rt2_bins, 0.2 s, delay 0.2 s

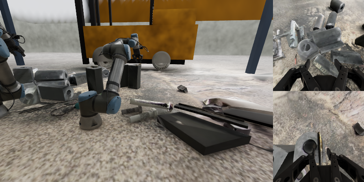R 849 -614 331, 34 -14 -93, -39 -92 0, 46. L 370 449 416, 48 1 -87, 0 -100 -1, 88. Camera -710 -795 509, 94 12 -33, 13 -99 1

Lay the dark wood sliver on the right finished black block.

0 124 129 134 128 128 128 1 128 128 128 128 128 128 0
